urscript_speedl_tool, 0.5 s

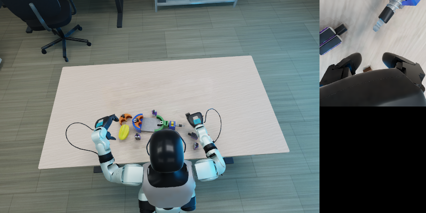R 172 1052 451, -3 97 26, -53 -23 81, 36, tips -12 59 127, -12 103 125, -47 42 56. L -255 932 364, 48 88 -2, 3 0 100, 90, tips 18 27 125, 20 132 131, 46 40 54. Camera 1105, -2 88 47, 100 2 0

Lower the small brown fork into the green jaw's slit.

speedl(in_tool([-0.041, -0.013, 0.024, 0.05, -0.41, -0.38]), a=5) # right
rq_move(142) # right
set_thumb([0.000, 0.000, 0.000]) # right
set_index([0.000, 0.000, 0.000]) # right
set_middle([0.000, 0.000, 0.000]) # right
speedl(in_tool([0.002, 0.000, -0.001, 0.00, -0.01, 0.00]), a=5) # left
rq_move(0) # left
set_thumb([0.000, 0.000, 0.000]) # left
set_index([0.000, 0.000, 0.000]) # left
set_middle([0.000, 0.000, 0.000]) # left
